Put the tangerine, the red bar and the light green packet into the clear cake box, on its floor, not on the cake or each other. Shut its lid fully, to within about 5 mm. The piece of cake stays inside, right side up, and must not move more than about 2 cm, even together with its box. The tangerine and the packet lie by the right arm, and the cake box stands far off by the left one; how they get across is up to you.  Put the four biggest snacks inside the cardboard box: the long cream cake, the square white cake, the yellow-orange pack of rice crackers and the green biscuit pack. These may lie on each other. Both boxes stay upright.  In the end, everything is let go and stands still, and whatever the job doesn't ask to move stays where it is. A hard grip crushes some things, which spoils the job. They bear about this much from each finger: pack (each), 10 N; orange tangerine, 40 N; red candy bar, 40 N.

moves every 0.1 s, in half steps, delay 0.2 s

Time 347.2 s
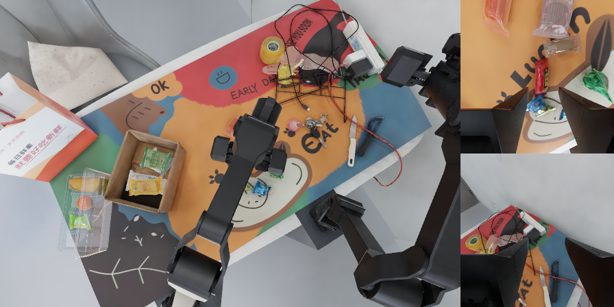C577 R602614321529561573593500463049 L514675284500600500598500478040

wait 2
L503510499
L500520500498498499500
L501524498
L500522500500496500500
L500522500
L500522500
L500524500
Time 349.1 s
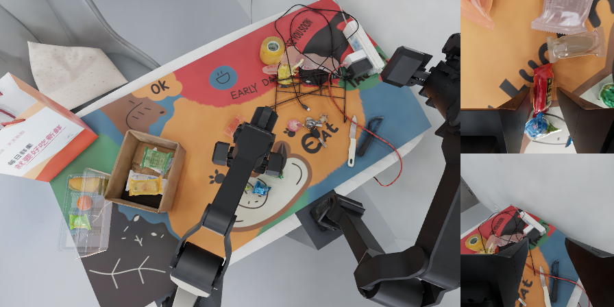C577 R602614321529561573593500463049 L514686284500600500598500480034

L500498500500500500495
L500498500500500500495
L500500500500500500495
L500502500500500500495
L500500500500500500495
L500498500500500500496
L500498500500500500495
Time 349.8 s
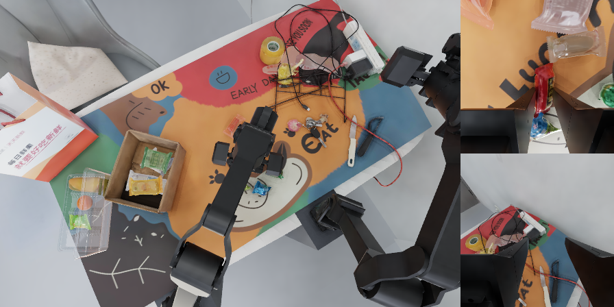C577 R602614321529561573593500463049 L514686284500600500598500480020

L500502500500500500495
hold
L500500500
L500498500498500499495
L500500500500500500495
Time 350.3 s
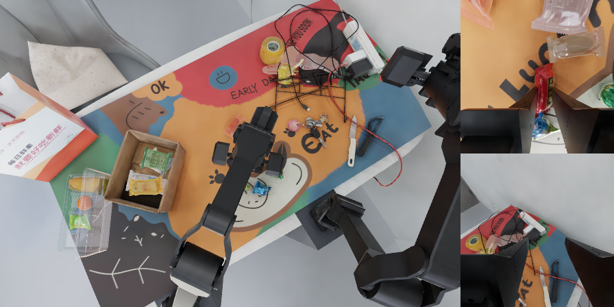C577 R602614321529561573593500463049 L514686284500600500598500480017

L502494508500500500495
L504488518500500500509
L503480515
L500478504
L500476500
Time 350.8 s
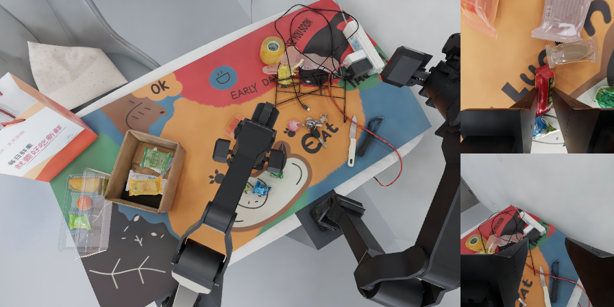C577 R602614321529561573593500463049 L514684286500600500598500480017

L501476498
L500474500
L500474500
L500474500
L501474503
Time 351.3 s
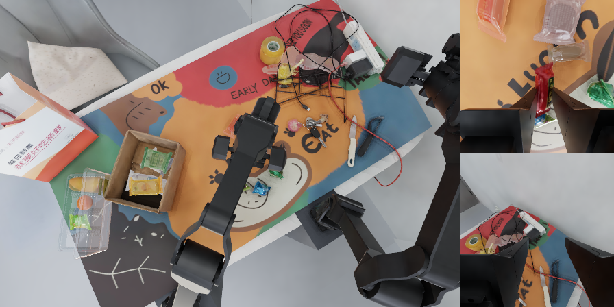C577 R602614321529561573593500463049 L514678286500600500598501480017

L499484502
L500494500
hold
hold
hold
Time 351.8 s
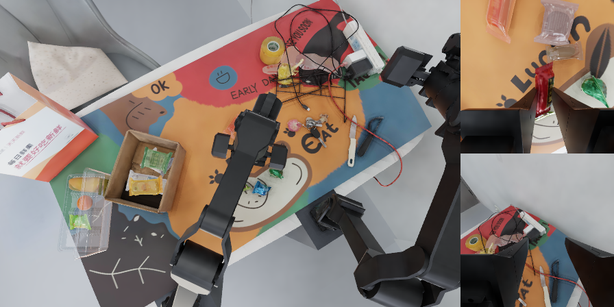C577 R602614321529561573593500463049 L514675286500600500598501480017

L476490505501492498500
L417458517506472497500
L346426521512450495500
L301404507515434494500
L294404482515430497500
L329420465514440499500
L391450469510462499500
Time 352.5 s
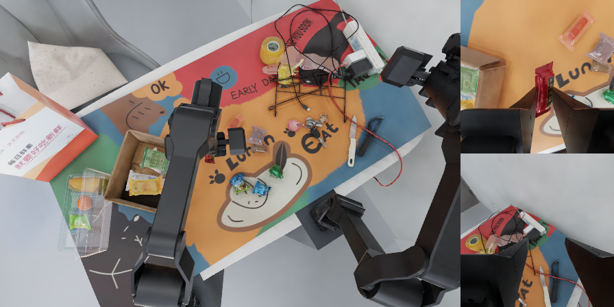C577 R602614321529561573593500463049 L477657288501599510597497522017

L458480485503484499500
L493496496
hold
hold
hold
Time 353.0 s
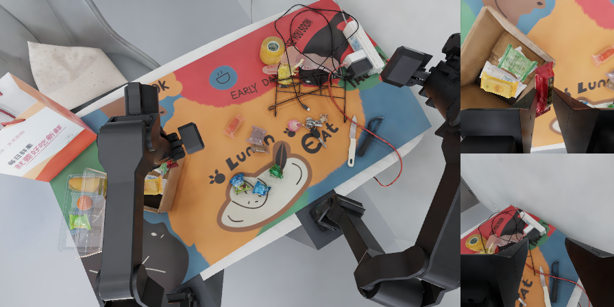C577 R602614321529561573593500463049 L464650284498599514592496538017

L488500500502496501500
L459496500504486500500
L417494497504470500500
L380488489506456501500
L354484477511446501500
L341486461511440504500
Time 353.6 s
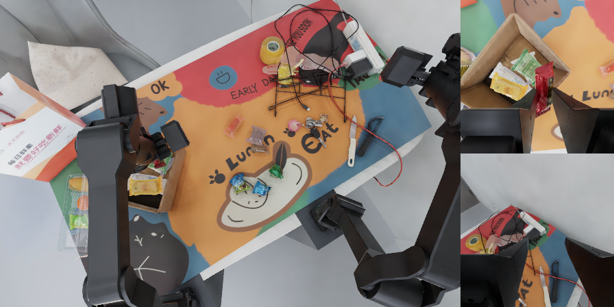C577 R602614321529561573593500463049 L450649283495599516584495555017

L336482444511438504500
L342482429510438503500
L358482422509442505500
L382484424509450505500
L415488436507462504500
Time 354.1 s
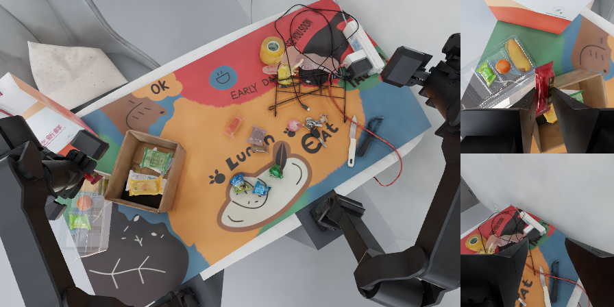C577 R602614321529561573593500463049 L410646268482597518544491589017

L450492458505478503500
L482496483502492501500
hold
hold
hold
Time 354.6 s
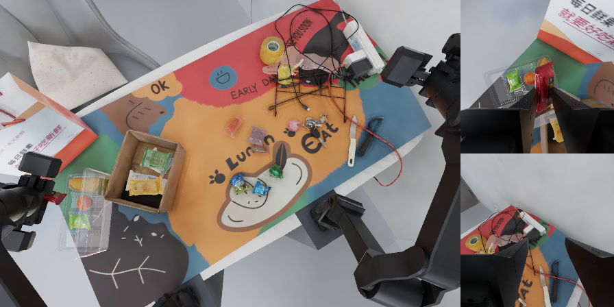C577 R602614321529561573593500463049 L399644259476595518528489595017

hold
L494516490497496498500
L483558461492488489500
L476604420485476478500
L482632389482470471500
L498634382483468470500
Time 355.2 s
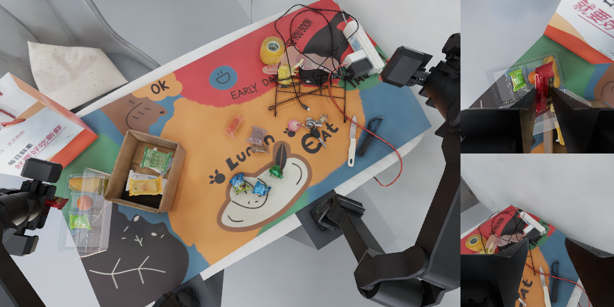C577 R602614321529561573593500463049 L396654251482598511519493598017

L512612397488472473500
L516572431493482480500
L510528471498492492500
L503506495
hold
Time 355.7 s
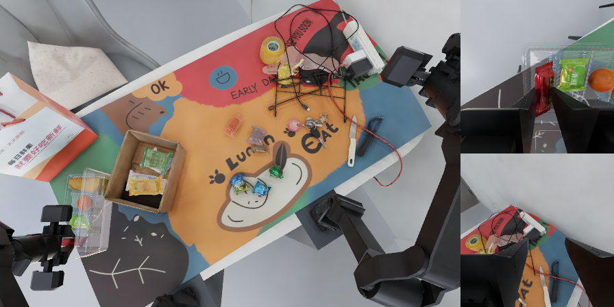C577 R602614321529561573593500463049 L398677230500600500499500600017

hold
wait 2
L500510500
L500518500
L500524500
L500526500
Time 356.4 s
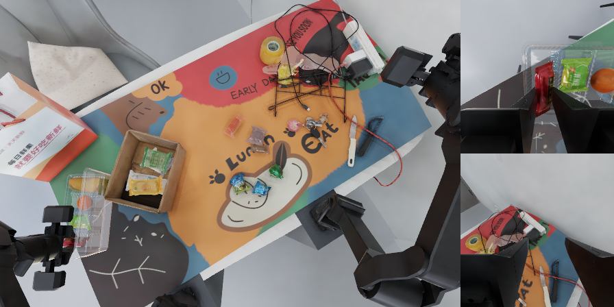C577 R602614321529561573593500463049 L398678230499600500499500600017

L500526500
L500524500
L500516500
L500508500498502499514
L500502500498500499507
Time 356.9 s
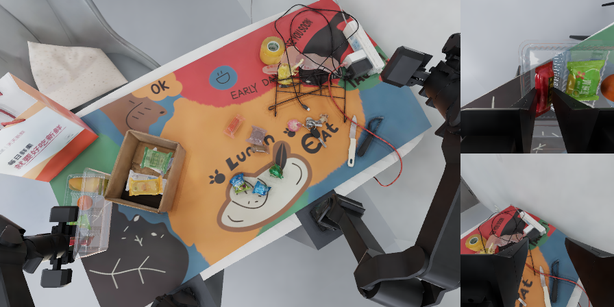C577 R602614321529561573593500463049 L398684230499600500499500600017

hold
hold
L500502500500500500508
hold
L500492500
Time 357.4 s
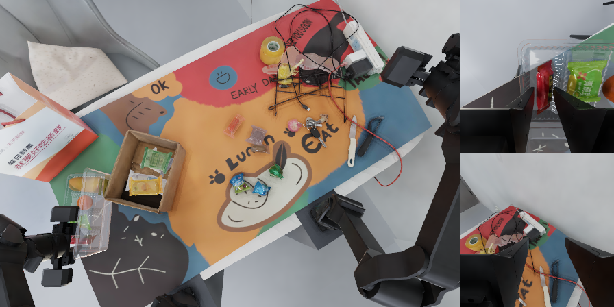C577 R602614321529561573593500463049 L398684230500600499499501600025

L502484501
L500478500500500500505
L500474500500500500505
L497476501502500501509
L500476500502500501507
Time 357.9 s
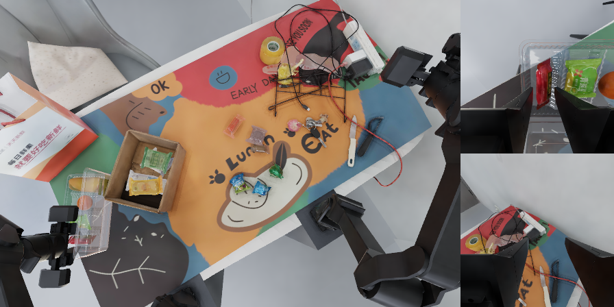C577 R602614321529561573593500463049 L398680230500600499499501600031

L500476500500500500513
L500476500500500500508
L497486501
L498496499
hold
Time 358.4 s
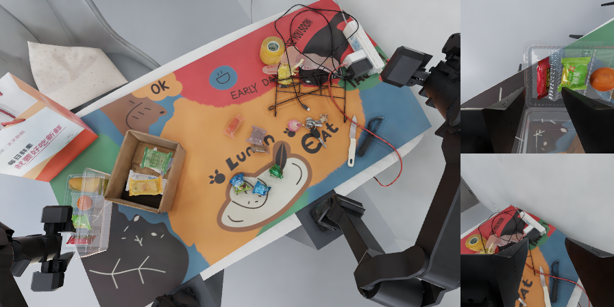C577 R602614321529561573593500463049 L398675230501600499499501600046

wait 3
L509456528504500509500
L544358580517500523500
L590282608529500530500
L597310576528500523500
L553412528515500511500
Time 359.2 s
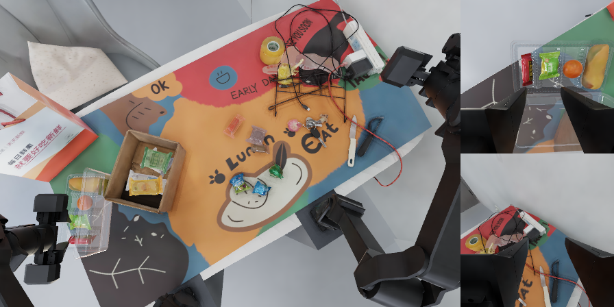C577 R602614321529561573593500463049 L406651244487599510500490600045

L511484504
hold
hold
hold
L524528502491500488500
